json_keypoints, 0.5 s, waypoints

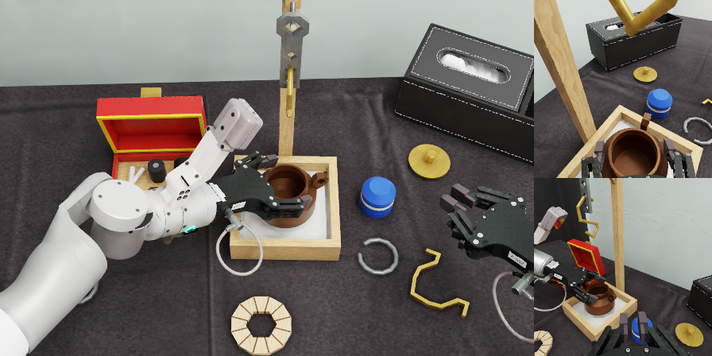R 498 -198 190, 73 67 -14, 68 -73 0, 13. L 588 -11 86, 51 -74 -44, -83 -56 1, 71. Camera 89 13 838, 56 0 -83, 1 -100 0
{"right": {"points": [410.4, -279.0, 206.5, 486.5, -186.4, 189.6, 508.7, -210.4, 189.6]}, "left": {"points": [527.6, 78.7, 138.5, 550.5, -36.4, 86.4, 626.0, 15.2, 85.7]}}

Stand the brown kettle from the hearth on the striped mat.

{"right": {"points": [410.4, -279.1, 206.5, 486.4, -186.3, 189.5, 508.8, -210.6, 189.6]}, "left": {"points": [527.1, 78.2, 138.7, 567.3, -25.0, 85.9, 609.0, 3.6, 86.1]}}
